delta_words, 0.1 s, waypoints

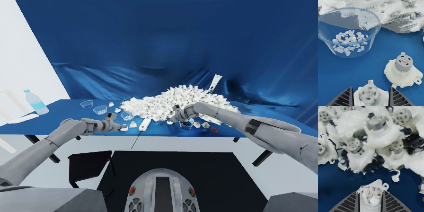R 114 560 673, -28 74 61, 91 0 41, 30. L -318 562 597, 21 67 71, 96 -1 -27, 49. Base. Camera 589, 0 51 86, 100 0 0

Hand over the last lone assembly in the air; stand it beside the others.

R near 1 tipaway 1 close 30 L left 1 up 2 tipaway 0 open 1 B500500500
